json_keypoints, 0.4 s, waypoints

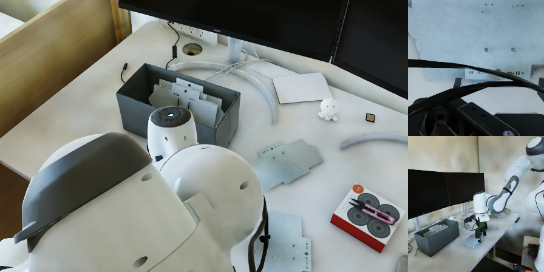R 401 -83 24, -2 -1 -100, -3 -100 1, 88. Camera -72 -336 915, 62 25 -74, 38 -93 0
{"arm": {"points": [403.8, -82.3, 143.6, 403.1, -29.4, 23.1, 399.5, -137.6, 24.2]}}

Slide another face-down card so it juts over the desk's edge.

{"arm": {"points": [406.0, -81.1, 125.2, 407.5, -27.7, 4.9, 403.2, -135.9, 5.5]}}
